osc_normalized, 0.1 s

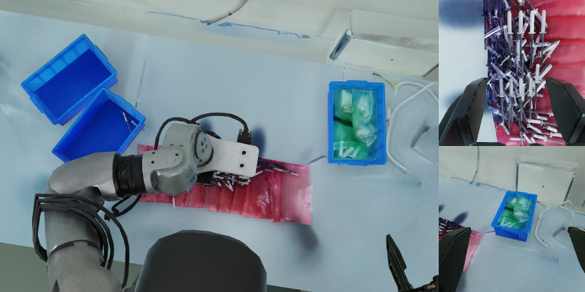R 173 -270 200, 86 41 -30, 42 -91 -4, 82. L 239 35 31, -1 -26 -96, -100 -1 1, 53. Camera 110 4 969, 17 3 -98, 19 -98 0

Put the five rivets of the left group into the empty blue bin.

[0.000, 0.000, 0.000, 0.000, 0.000, 0.000, -1.00, 0.000, 0.000, 0.000, 0.000, 0.000, 0.000, -0.26]
